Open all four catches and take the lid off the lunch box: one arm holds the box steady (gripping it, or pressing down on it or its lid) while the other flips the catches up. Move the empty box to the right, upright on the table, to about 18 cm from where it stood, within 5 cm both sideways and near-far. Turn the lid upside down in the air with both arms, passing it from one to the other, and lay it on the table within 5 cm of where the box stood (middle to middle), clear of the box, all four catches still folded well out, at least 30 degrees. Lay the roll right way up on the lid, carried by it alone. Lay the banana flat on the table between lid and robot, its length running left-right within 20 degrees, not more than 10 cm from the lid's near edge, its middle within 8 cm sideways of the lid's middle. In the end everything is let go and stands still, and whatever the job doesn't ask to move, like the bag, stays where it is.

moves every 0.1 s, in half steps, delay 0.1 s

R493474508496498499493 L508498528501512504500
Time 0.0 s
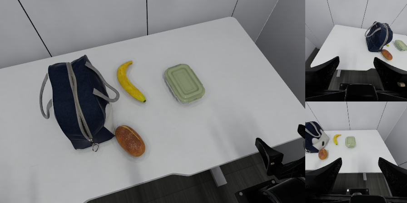C560 R570613294475547585596498529100 L418614245479553582594489531100

R487448515492498498493 L516494555504524508500
R472408537489496496500 L543490603510546516500
R458384554484494497500 L569484636515564519500
R446384580480492496500 L604482645523576526500
R439396596477492493500 L629480638530580526500
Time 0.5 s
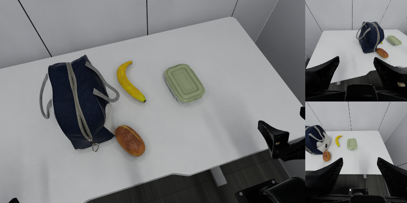C560 R565599300474554580595499531094 L425614261497549587600497505100

R431426615475492492500 L652486616533580529500
R425448626473492492500 L667492598533578527500
R422482635471494491500 L677512570534574532500
R422504637469492491500 L679526549535574536500
R426536632468494490500 L676556525531570543500
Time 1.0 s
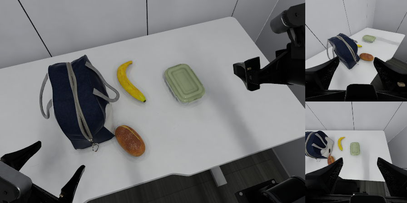C560 R551586324475570567594500535094 L456614282539537585586519452100

R429556627468494488500 L671576509528566546500
R434586618466494487500 L669574517531554543500
R440598607466494487500 L669560529535542536500
R447616590466494487500 L670528561542520526500
R452626579464496487500 L666506585548502519500
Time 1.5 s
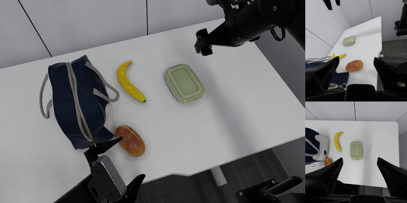C560 R538602350480586547593501537094 L492632287559541569547552429100

R462638562465496485500 L653504608547478519500
R469644551465496485500 L639512619543460522500
R477648533465496485500 L617546608525444527500
R482646524465498485500 L599576592508436530500
R488618511473498487500 L566582556494448525500
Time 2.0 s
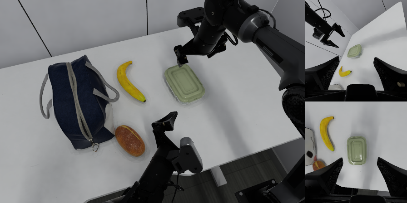C560 R532632361490597522592501538094 L523638309540529587546576454100

R492590504478498491500 L541576530485462521500
R496546501489498496500 L517544512490480512500
R496516501 L510518503496490505500
R496500501 L504502499
R496498501 L505496497
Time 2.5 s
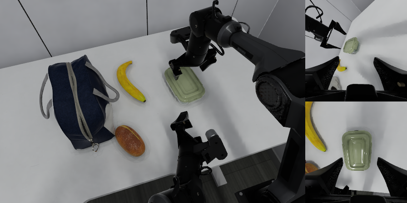C560 R531647362495599510592501539094 L530650315517537591546579459100

R496498501 L505496497
R496498501 L506498495
R496498501 L506498495
R496498501 L506498495
L506498495
L505498497
L505498497
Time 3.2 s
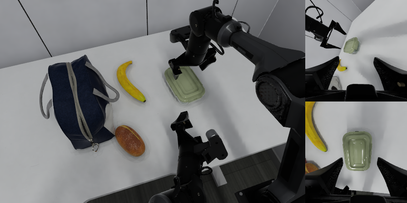C560 R531646362494599511592501539094 L530649315517537591546579460100

L504498499
hold
hold
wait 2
R496522501495498496500
R490544499491496495500
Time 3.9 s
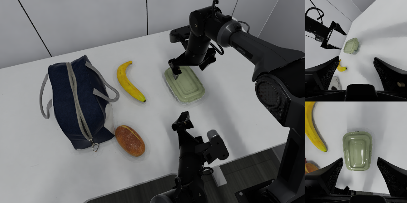C560 R531647362494599511592501539094 L530649315517536592546579460100

R490556497489496495500
R495556496489496495500
R498546499491498495500
R500538500493500496500
R504536493491500495500
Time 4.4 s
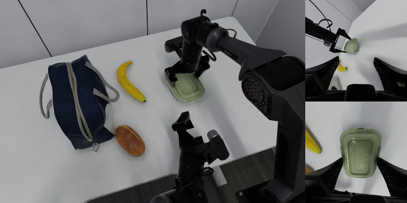C560 R529657361498600503591501542094 L530649315517536592546579460100

R509540484489500495500
R509538484489500495487
R509536484489500495487
R507536483489500495492
R509536484491502495500
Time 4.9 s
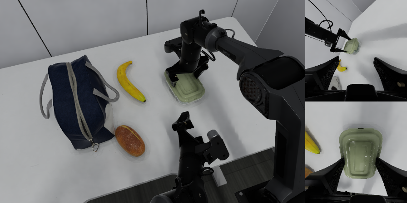C560 R529658362499600502591500542085 L530649315517536592546579460100

R509536486491502495500
R509536486491502495500
R509536484491502495506
R509536484491502495500
R509536484489502495500
R509536484489502495500
R509536484491502495500
R509536486491502495500
R509536486491502495500
R509536484491500495500
R512532481491516495500
R515526478491532495500
R526526464487564494500
R532526451485588493500
R539526443487606494500
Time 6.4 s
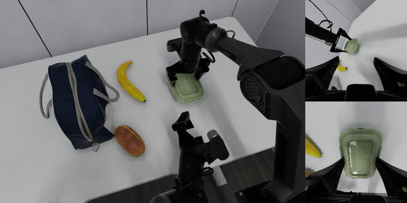C560 R530657360499600502597500525085 L530649315517536592546579460100

R544524440489616495500
R548524440491620495500
R548522440493622496500
R547522441493622496500
R547520441493622496500
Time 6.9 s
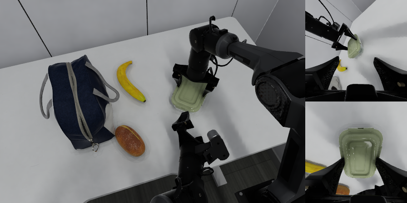C560 R535657351500600500587500450085 L530649315517536592546579460100

R547520443493622496500
R546518441495622496500
R544518445495614496500
R542518446495608496500
R535516456495586496500 L500516500
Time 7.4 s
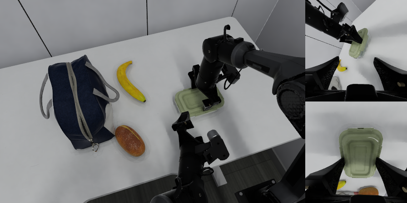C560 R541657342500600500525500403085 L530649315517536592546579460100

R530516463495566496500 L500532500
R523516474493540496500 L500528500
R519516479493522496500 L500516500
R516516482492512498500 L500504500
R516516482494508498500
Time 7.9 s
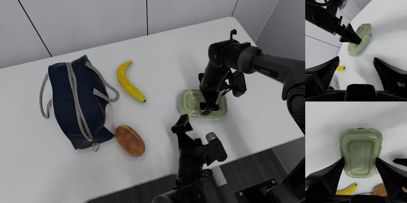C560 R543657339500600500493500400085 L530653315516537591546579460100

R516516482495506496500
R518516483493506496500
R517516484493506496500
R515516484493506496500
R515516484493506496500 L498504499
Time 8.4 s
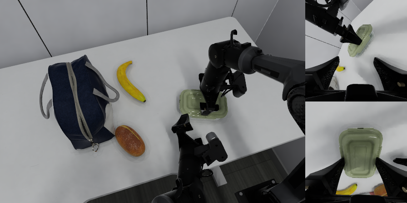C560 R543657339500600500492500400084 L531653315517536592547579460100

R515516484492506498500
R515516484492506498500
R515516484493506496500
R514520483493506496500 L504506528
R509526484491506495500 L508512557500496500500
R510530480487506494500 L513512586
R514536475485506493500 L514510605497494501500
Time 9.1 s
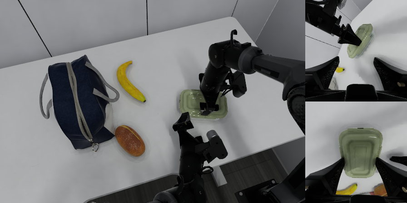C560 R543657339500600500492500400084 L532654319516536592547579461100

R514534475487504494500 L510508589
R514534475487504494500 L508504568
R514534475487504494500 L505490539503502499500
R514534475487504494500 L507476519509504497500
R514534475487504494500 L507442511527504494500
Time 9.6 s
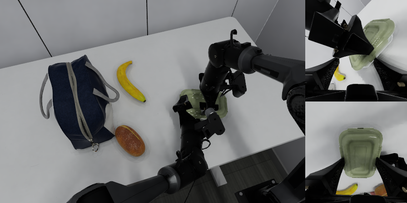C560 R543657339500600500491500400084 L532656333512535593547580463100

R512534474487504494500 L505410512545502489500
R512534474487504494500 L502394507550500486500
R512534474487504494500 L499380502549498484500
R515534473487504494500 L499390491536498484500
R514534475487502494500 L493394483528494484500
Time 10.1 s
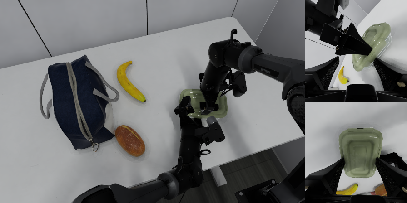C560 R543657339500600499490499400084 L533654332517520596544586474100

R514536475487502494500 L492398485522494482500
R515536478490502493500 L495400490520494481500
R515534478490500493500 L498402499520494481500
R515534479490500493500 L498404506518494483500
R517536480490500493500 L497418491507494485500
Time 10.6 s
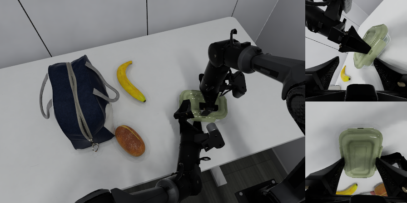C560 R543657338500600498490498401084 L532652329517517597544587477100

R517534478490500493500 L496432472496494486500
R514528483493500496500 L483456467483514493500
R512520489495502496500 L470488470475536501500
R509518490495488496500 L458522487474562509500
R509516492497474497500 L448546507475576513500
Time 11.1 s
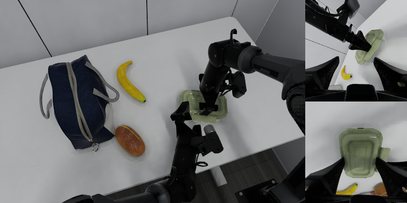C560 R543657338500600498490498401084 L529648322528524593542584465100

R509516492497448497500 L453542515481568513500
R509518492497430497500 L465528510484556510500
R509518492496410499500 L484508503492534504500
R509516490494396498500 L496496499496518501500
R510516488494400498500 L498488499
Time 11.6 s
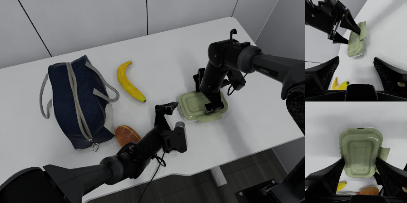C560 R543657339500600500530500405084 L521656324558538572518581444100

R508516488495408496500 L497488501
R508516488495430496500 L511490524
R509516490495448496500 L526494544
R512522487493470496500 L539494558
R513526485492484493500 L538500560
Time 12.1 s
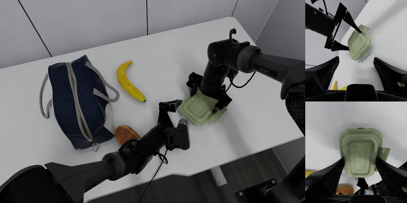C560 R543657339499600499573500431084 L525655327560537571517580443100

R514530481490492493500 L526500544
R517536478488494492500 L511498531500496500500
R517534478490494493500 L502472520511496491500
R517534478490496493500 L501444517522498482500
R517534478490496493500 L500412519534498471500
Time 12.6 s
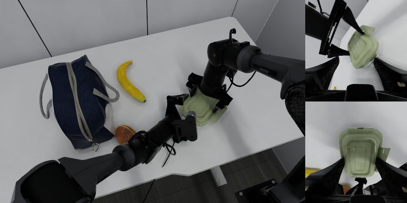C560 R543657339499600499575500434084 L530657332560537571517581443100

R517534478488496492500 L504382522543496463500
R516534476488498492500 L498380514540496464500
R514534475487500494500 L488384505535496469500
R513534473487500494500 L481388500529496473500
R515534473487500494500 L478390495524496476500
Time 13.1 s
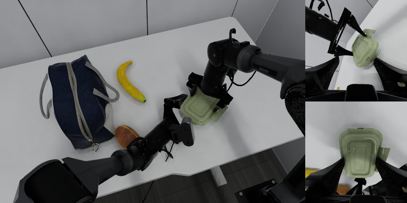C560 R544657339500600500576500435084 L529654331563523574524585453100

R515534473487500494500 L487392502522496477500
R515534473487500494500 L493396510521496479500
R513534473487500494500 L497404516519496479500
R513534473487500494500 L498408518519496481500
R513534473487500494500 L487432502507496490500
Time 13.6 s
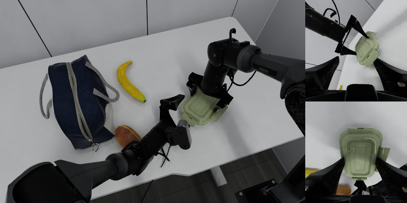C560 R544657339500600500576500435084 L526649329564518575527586456100

R513534473487500494500 L473454487496496499500
R511526478489500495500 L478484468501504523500
R509520484493500496500 L490512457507512544500
R507518483493484496500 L514530456523520562500
R507516485494470498500 L533534456533528569500
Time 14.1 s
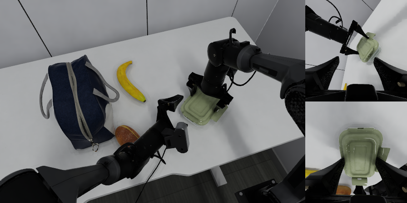C560 R544657339500600500577500436084 L524646324564524573515589458100

R507516485494440498500 L543530457539532569500
R509518486494420498500 L543526463542532566500
R509518486494396498500 L538518472536526553500
R508518488495382496500 L531516480529520542500
R510516486495374496500 L517510493515510526500
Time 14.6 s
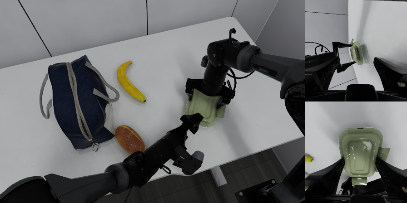C560 R544657339499600498597501477084 L532652315567535565467593484100

R510518488495370496500 L506504500507502513500
R510518488495382496500 L501500504
R510518488495394496500 L501498504
R510518488495420496500 L503498505
R510518486495442496500 L503498505
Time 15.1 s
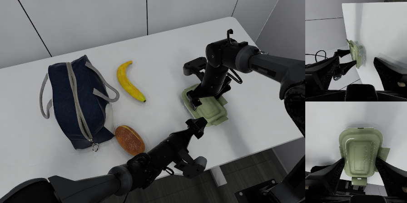C560 R544657339499600498585502553084 L533653314567537565460591489100

R510518486495466496500 L503498505
R510518488495482496500 L501498504
R510518488495492496500 L501498504
R510518488495496496500 L501498504
R510518488495496496500 L501498504
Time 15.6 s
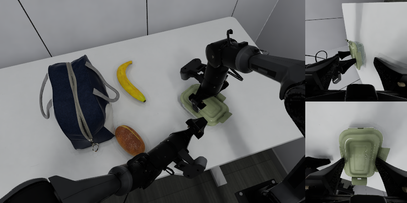C560 R544657339499600498573502568084 L533653314567537565460591489100

R508518488495496496500 L501498504
R508518488495496496500 L501498503
R510518488495496496500
R510518488495496496500
R510518488495498496500
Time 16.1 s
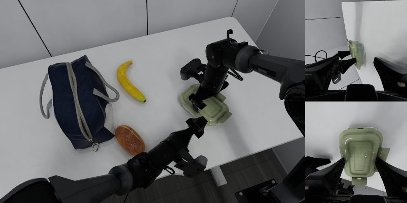C560 R544657339499600498573502568084 L533653314566537565459591489100

R508518488497498497500
R509522486495498496500 L523502522
R507526483493498496500 L543504543500502500500
R510532480489498495500 L561508561
R512538476487498494500 L567510569
R512536476489498495500 L553510560
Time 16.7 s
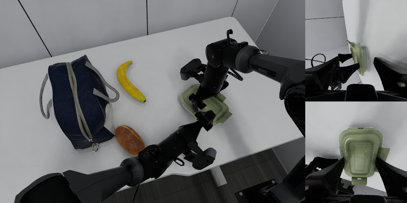C560 R544657339499600498573502568084 L541654321567537565460591490100

R512536476490498493500 L540508548
R512536476490498493500 L518494529504502499500
R512536476489498495500 L503482518508502494500
R510536474487500494500 L498446514521500479500
R510536474487500494500 L499412516533498466500
